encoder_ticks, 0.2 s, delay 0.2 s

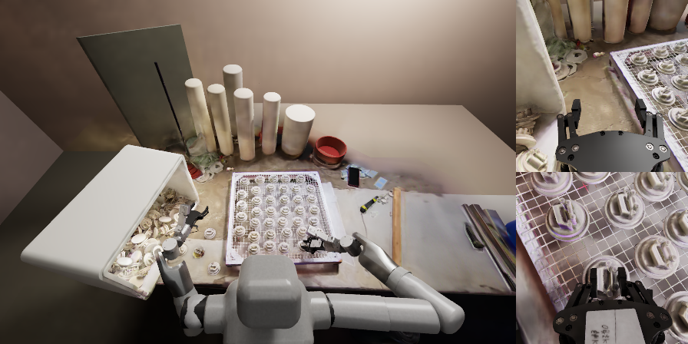R joints 18 103 -45 -126 59 13 30, 308 -230 99, 30 60 -75, 89 -45 0, 26. L joints 4 14 -31 -126 -5 49 -46, 464 325 224, 93 -26 -24, -27 -96 0, 70. Camera -57 38 1158, 63 -2 -78, -1 -100 1
2254,3221,1535,619,2724,2192,2388,26,2097,2203,1693,618,1991,2601,1523,70

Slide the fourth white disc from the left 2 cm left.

2254,3202,1546,608,2723,2217,2376,14,2097,2203,1693,618,1991,2601,1523,70
